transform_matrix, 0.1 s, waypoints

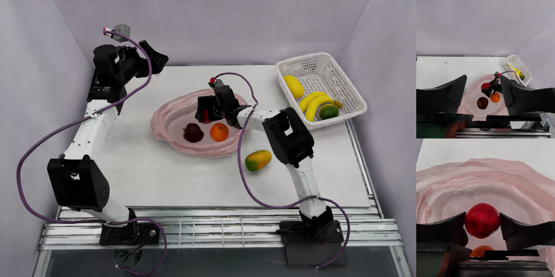R 481 47 39, 62 55 -56, 42 -83 -36, 84. L 483 202 346, 89 -42 -15, -32 -84 43, 84. Camera -181 10 958, 51 3 -86, -1 -100 -3
right matrix: 0.666 0.420 0.617 0.481 0.016 -0.834 0.551 0.047 0.746 -0.357 -0.562 0.039; gripper: 0.084
left matrix: 0.312 -0.324 0.893 0.483 0.334 -0.842 -0.423 0.202 0.889 0.430 -0.155 0.346; gripper: 0.084

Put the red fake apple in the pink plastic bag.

right matrix: 0.676 0.421 0.605 0.463 0.025 -0.833 0.552 0.019 0.737 -0.358 -0.574 0.080
left matrix: 0.311 -0.326 0.893 0.483 0.333 -0.842 -0.424 0.202 0.890 0.429 -0.153 0.347
